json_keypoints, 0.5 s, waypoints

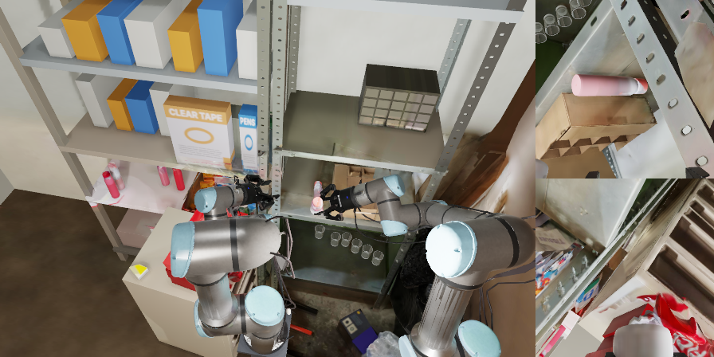R 411 184 185, 3 79 -61, -82 -33 -47, 37. L 426 354 238, 66 -60 -46, 75 61 28, 60. Camera -478 212 1297, 67 12 -74, 17 -98 0
{"right": {"points": [407.8, 89.3, 258.3, 434.5, 193.8, 198.4, 387.5, 174.5, 171.5]}, "left": {"points": [346.9, 425.9, 292.8, 455.5, 378.0, 249.2, 396.0, 329.7, 227.0]}}

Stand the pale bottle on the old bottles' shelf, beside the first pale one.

{"right": {"points": [407.9, 89.2, 258.4, 426.4, 190.4, 193.8, 395.5, 177.8, 176.1]}, "left": {"points": [295.4, 324.5, 305.7, 379.6, 231.1, 291.6, 312.1, 210.8, 252.7]}}
